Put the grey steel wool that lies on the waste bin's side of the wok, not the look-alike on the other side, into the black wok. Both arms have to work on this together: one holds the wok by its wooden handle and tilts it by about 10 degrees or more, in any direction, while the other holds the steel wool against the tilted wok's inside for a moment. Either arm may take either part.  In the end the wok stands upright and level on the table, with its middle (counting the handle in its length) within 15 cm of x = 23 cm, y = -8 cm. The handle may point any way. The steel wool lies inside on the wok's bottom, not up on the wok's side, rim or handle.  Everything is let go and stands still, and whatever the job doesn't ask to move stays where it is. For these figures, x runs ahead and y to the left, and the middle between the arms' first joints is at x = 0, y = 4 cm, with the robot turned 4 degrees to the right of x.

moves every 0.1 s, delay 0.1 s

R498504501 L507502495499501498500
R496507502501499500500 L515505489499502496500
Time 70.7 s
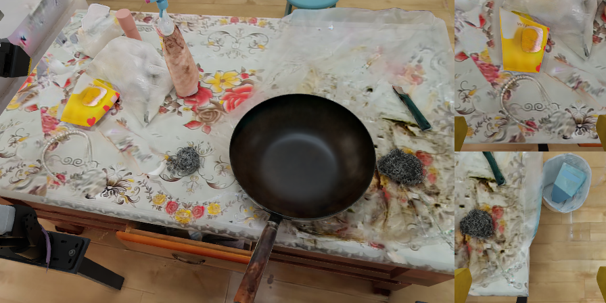C557 R621608324509589545598500480094 L375606375511588547598499478095

R491514503501497500500 L528508478497503493500
R487517504503496500500 L540508469497505490500
R482520505505494499500 L553508460494506485500
R481523507506494499500 L562510453491507482500
R479524509507494499500 L567513448486508480500
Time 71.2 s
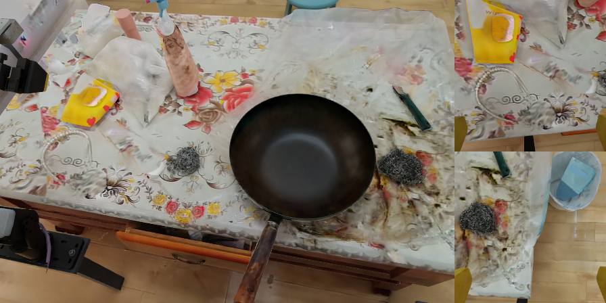C557 R616617324506590544599500486094 L388610366522588541595491470095

R480524511508494500500 L568514446483508480500
R480524512508494500500 L567513446480507482500
R481524513508495500500 L567511446478507484500
R479524513509494500500 L568510448478506486500
R479524513509494500500 L568511449477504489500
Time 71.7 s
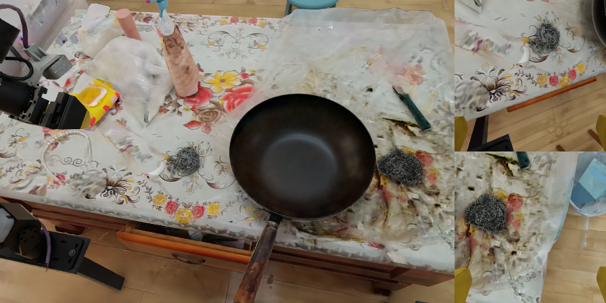C557 R608630325501588547600501496094 L415617344544588516584466458095

R480523513509495500500 L569513450477503492500
R480522514509495500500 L569512451477501494500
R480523514509495500500 L569512451479500496500
R480524514509495500500 L569512451480499497500
R481524514509495500500 L570512451481498498500
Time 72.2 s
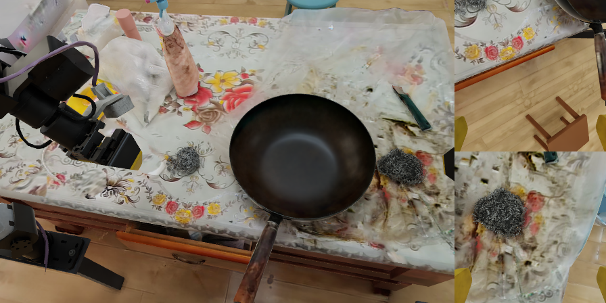C557 R598644327496586551600502506094 L441624323548587488578452460095

R481523515509495500500 L571510452483497498500
R481522517510495500500 L573508452485496497500
R480522518510494500500 L573508452486496497500
R482522519509495501500 L567510455487495497500
R484521519508495501500 L562511458488495498500
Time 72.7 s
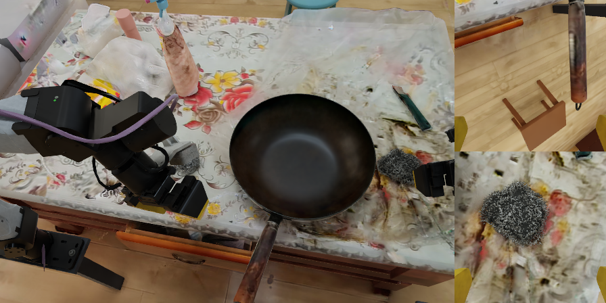C557 R591657329491584554599501515094 L467634303544585471579448468095

R487517519508496501500 L553512464489495498500
R488514518508496501500 L547512468490496498500
R490510517507497501500 L538513474492496499500
R491508516507497501500 L532512477493497499500
R493505514506497501500 L525509482495498498500
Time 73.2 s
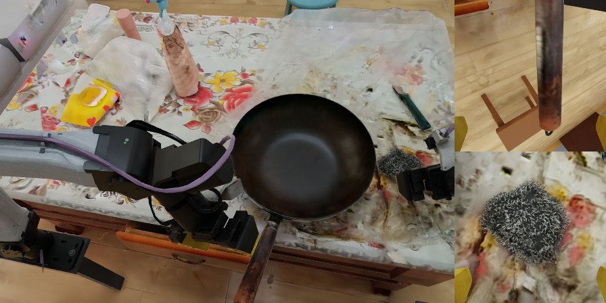C557 R587666333488581557598501520094 L485644291544583465581447476095

R494504512505497501500 L519507485495499498500
R495501509504498500500 L513501490496499498500
R495500506503498500500 L509498493497500498500
R496500503502498500500 L506497494
R497501501 L505497494
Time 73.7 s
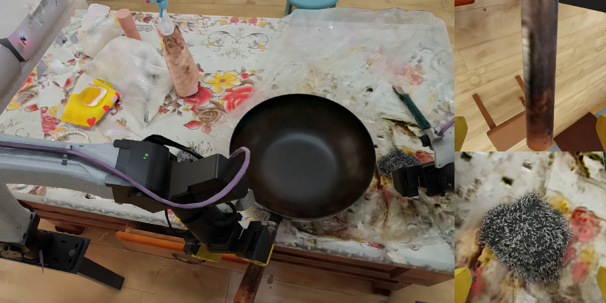C557 R586667336488579560598500520094 L489647288545581464581446480095

R497501500 L504498494
R497502500 L504498494
R497501500 L504498495
R498501500 L503498497
L501499499
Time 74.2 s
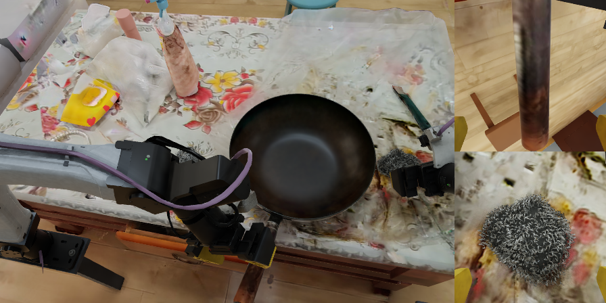C557 R585667337487579560598500521094 L490647287546581462581445480095

hold
hold
hold
R497505507 L503506500
R494510515 L507511499
R493517521 L510517497
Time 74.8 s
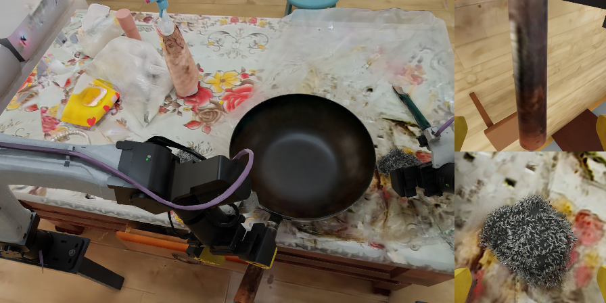C557 R585669337487579560598500522094 L491647286546580462581444480095

R493516527 L512520495
R496510528505502501500 L511517494
R497506528507502501500 L510514494500499499500
R498500524507503501500 L508509496501498499471
R499499521507503501500 L507508498501498499471
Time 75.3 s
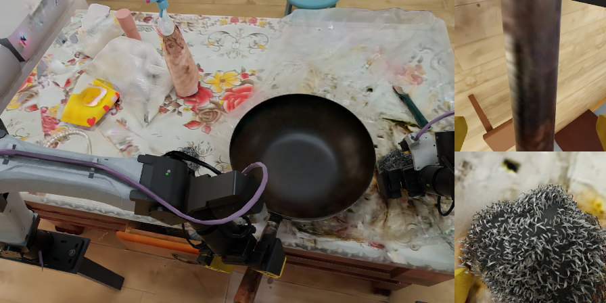C557 R582680341486582556597500525094 L495654284545580461581445480088

R500497515505503501500 L504506500501499500485
R501497510503503501500 L502505502
R502497506 L501503503
R502497505 L501502503
R502497505 L501501503
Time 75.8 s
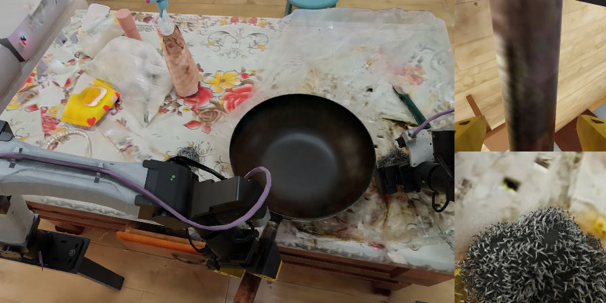C557 R581680345485579560597500525094 L496656283545580461581445480066

R502497505 L501501503
R502497505 L501502503
R502497504 L501501503
R501497503 L501501502
R501498502
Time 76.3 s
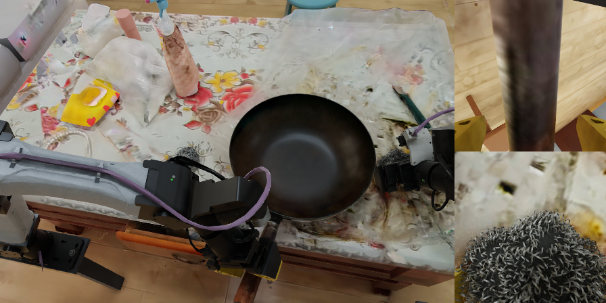C557 R582680346486579560597500523094 L496656283545580461581445480066

hold
hold
hold
hold
R500500500500500500460 L500500501500500500460
R500500500500500500460 L500500500500500500460
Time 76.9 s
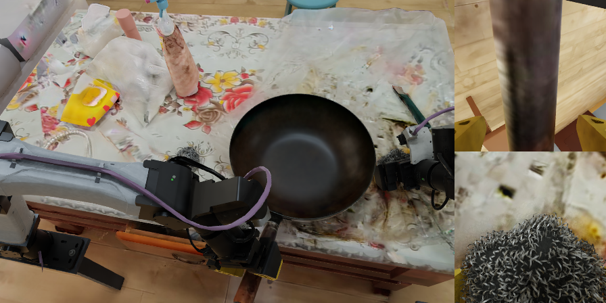C557 R582679346486578561597500522085 L496656283545580462581445480057

R500500500500500500460 L500500500500500500460
R500500499500500500460 L499500500500500500471
R500500500500500500460 L499500500500500500471
R500500500500500500460 L499500500500500500471
hold
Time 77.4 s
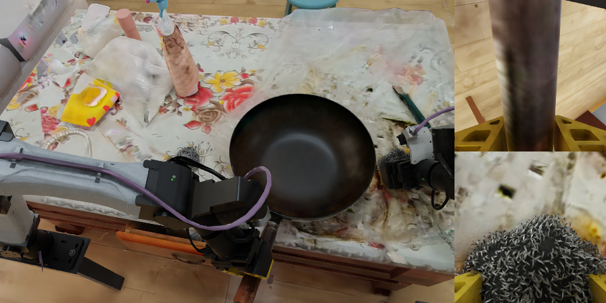C557 R582679346486578561598500522063 L496656283545580462581445481030

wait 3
R502492502502500500490
R503484505505501501490
R504467508510501501490 L499502500501500500490
R504452512515501501490 L499504499502500499490
R501434515520501502490 L498507498503500499490
R498425516522500502490 L498510497505500498490
R486423515519498501490 L497512496507500497490
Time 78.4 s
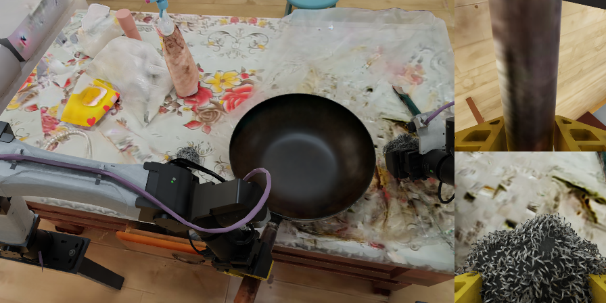C557 R582665349485568572598499521063 L496657283546581463581445480030

R476425514515496500490 L497513496508500497490
R459436512507493499490 L497513497508500496490
R448447509501492498490 L497512498508500496490
R439467505493491495490 L496512498509500496490
R435485503487492492490 L496512498509500496490
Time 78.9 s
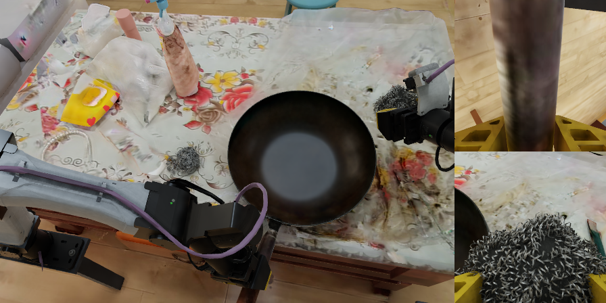C557 R567635357477553582595494530063 L495663280548582470579444475030

R434510498481492488490 L496512498509500496490
R436524494478493484490 L496513498509500496490
R442539489477494481490 L496513499509500496490
R447548486478494479490 L496512499509501497490
R459556483480496478490 L496510500508501497490
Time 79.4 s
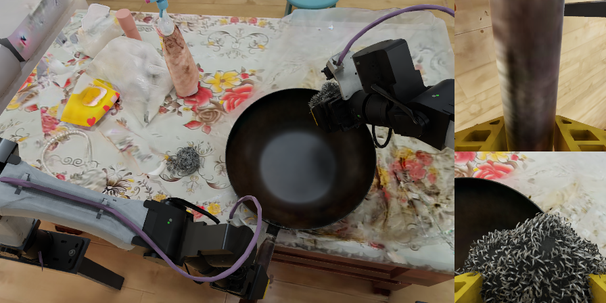C557 R536636359474571566588489547063 L495668279552582478577443471030

R469559482481497479490 L496509500507501498490
R481556483484498480490 L496509501507501498490
R487552485486498482490 L496508501506501499490
R493546487489499485490 L496506501506501500490
R496542489491499486490 L496505501505501500490
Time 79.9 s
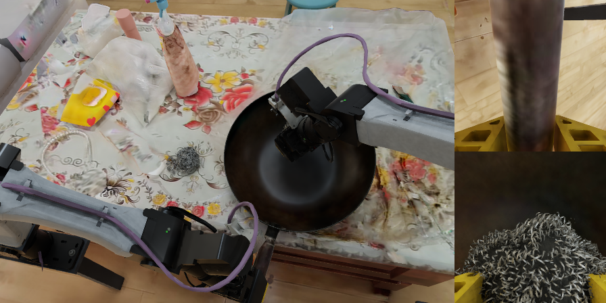C557 R521658354489588547580481556063 L494670278555581481575442469030

R499536490492499488490 L496504502505501500490
R500531491494500490490 L496504501505501500490
R501524492495500492490 L496504501505501500490
R502519493496500493490 L496504502505501500490
R502512494497500495490 L496504502504501501490
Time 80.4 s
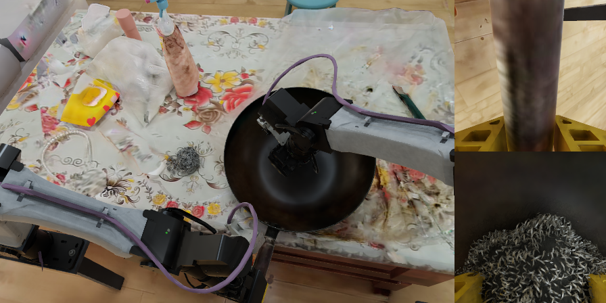C557 R520670352498592539577477559063 L494670278555581481575442468030

R503510494497500496490 L496503502504501501490
R503511494497500496490 L497502502503501501490
R503511494497500496490 L497502502502502501490
R503511494497499496490 L497502502
R502512494497499496490 L497501501
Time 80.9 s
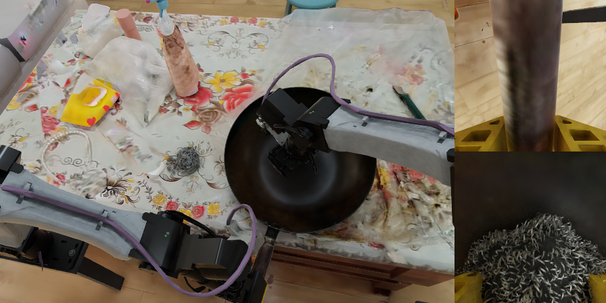C557 R520670352499592539577476559063 L494671278555582483575442467029

R502512495497499497490 L498501501
R502511495497499497490 L498501501
R502511495497499498490 L498501501
R502511495497499498490 L498501501
R502511495497499499490 L498501501
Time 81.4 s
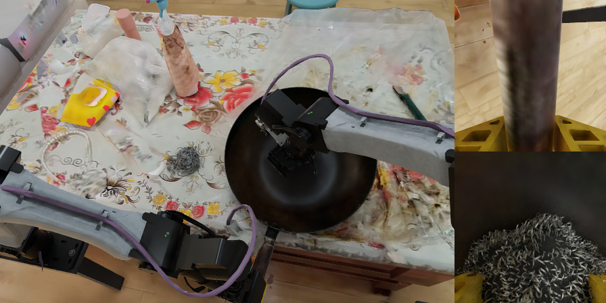C557 R520670352500592539577474559063 L494671278555582484575443466029

R502511495497499499490
R501511495497499499490
R501511495497499499490
R501511495497499499490
R501511495497499499490
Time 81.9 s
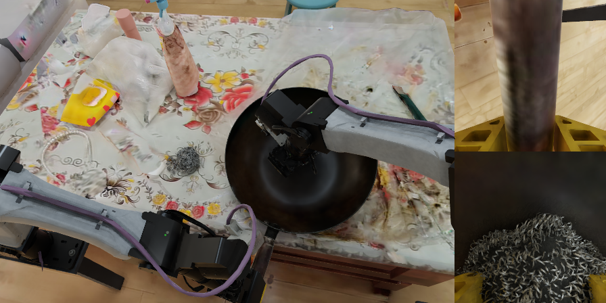C557 R520670352501592540577474559063 L494671278555582483575443466029

R500511495497499500490
R500511495497499500490
R500509495497499500490 L500498500
R500506495497499500490 L500497500498500501490
R500504495497499500533 L501493501497500501490
R500502495497499500533 L501489500495499502490
R499501496497499500527 L503484500492499503490
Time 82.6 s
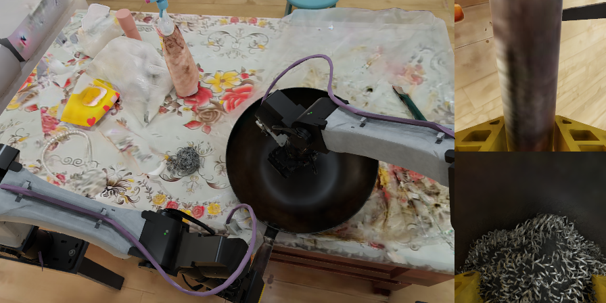C557 R520670352502592539577474559080 L493671279553583483575445463029

R500497497 L507476500488496502490
R499493498 L509470502485495502490
R498492499 L510467503483495503490
R498484500501500503500 L510466503482495503490
R497477501502500505500 L511465504482494503490
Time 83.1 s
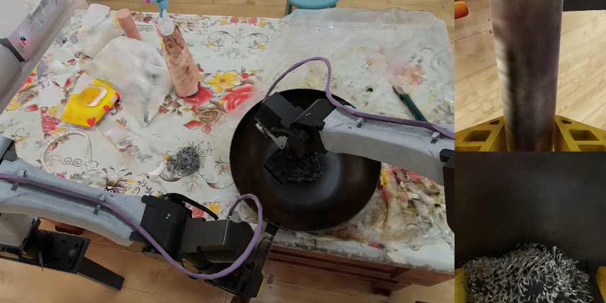C557 R521672351503593537576474559094 L492666280547585475577447465029

R501465500504500508500 L511468504483494503490
R504452499505500511500 L512469504484494503490
R515436495505501515500 L512472504486494502490
R525427490505502519500 L512476503487493502490
R534435486503502519500 L512480502488493502490
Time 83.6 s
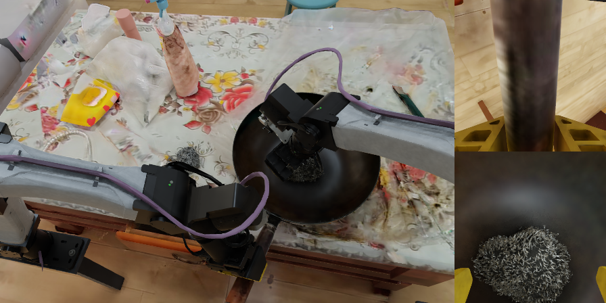C557 R522662349495592539578479559094 L493658284543582463580446473029

R537447482500502518500 L512482501489494502490
R530463480499500515500 L512484500490494502490
R525472479498499514500 L512486500491494502490
R518479481498498511500 L511489499492494501490
R514480485500498510500 L511490499493493500490
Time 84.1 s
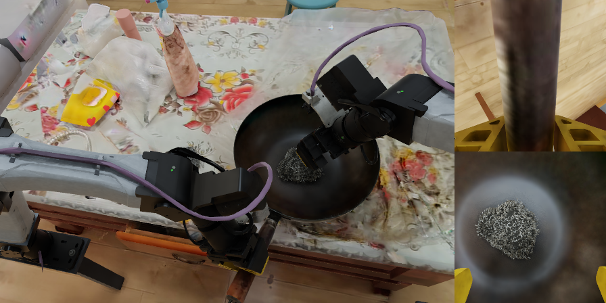C557 R535646344482590540584493554094 L494655285541581459581447476029

R508483490501498507500 L511491499493493500528
R505486493502498505500 L512491498493493500528
R503487496502498504500 L512491499493493500524
R503489497502498503500 L511492498493493500500
R504488497502498503500 L508495498494494500500
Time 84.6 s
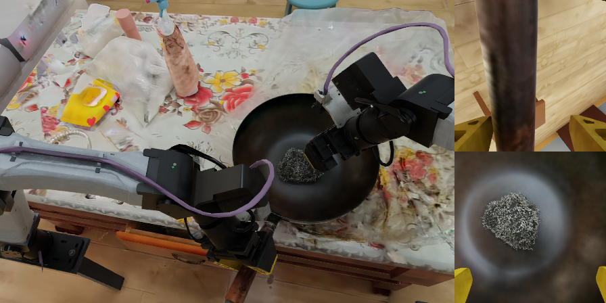C557 R537644341477590538584498554094 L495653285542581458581446478056

R504488497502498503500 L506498497496495500500
R504490498502499503500 L494480508497497500538
R502493498 L482461519499498500538
R500498499 L473448527500499500521
L467438528
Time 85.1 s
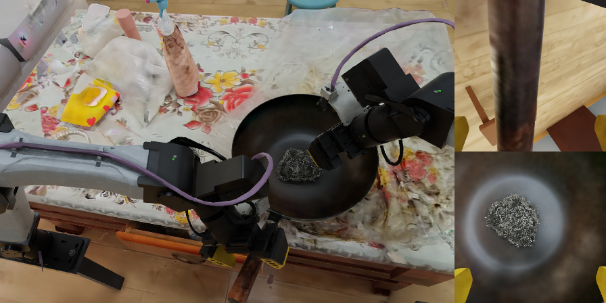C557 R538641341474588539583500555094 L495650288542580457584448485093

L472449516501502497500
L478470504501504499500
L484489497501504501500
L488497496501504502500
L491496497501503501500
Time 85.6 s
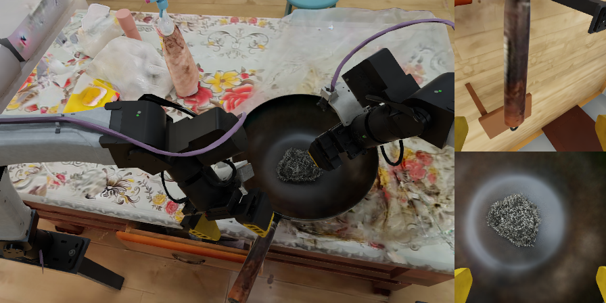C557 R538641340474588539583500556094 L489637295545579458583446487093

L492495497
L494495498
L496494498
L497493498
L498493498
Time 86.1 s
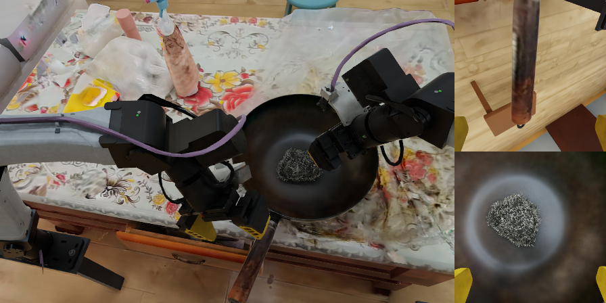C557 R538641340474588539583500556094 L488637295542580457584447485093

L499495498
L500498499
hold
L501502501
L501502500
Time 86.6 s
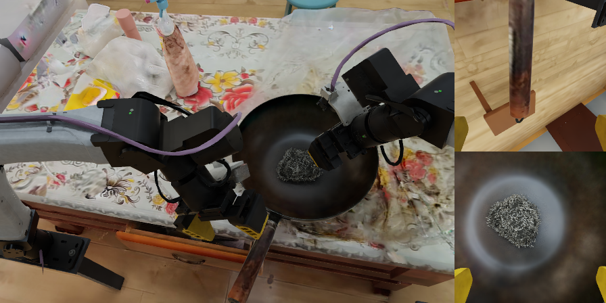C557 R538641341474588539583500556094 L487635295544579457583446484093

L501502500
L501502501
L501502500
hold
L501502500
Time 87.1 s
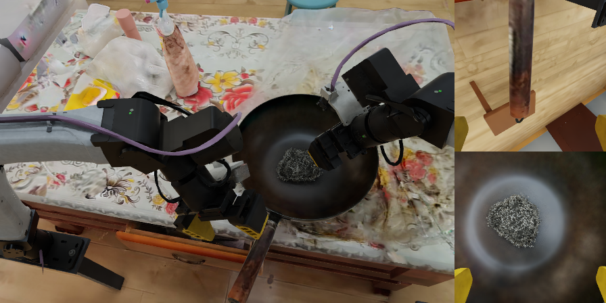C557 R538641341474588539583500556094 L487635295544579457583446484093

hold
hold
hold
hold
hold
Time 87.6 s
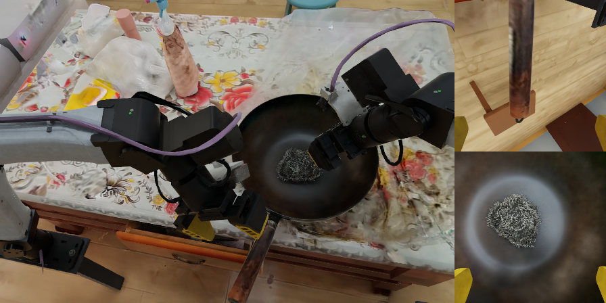C557 R538641341474588539583500556094 L487635295544579457583446484093

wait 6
L500502501
L500502501
done
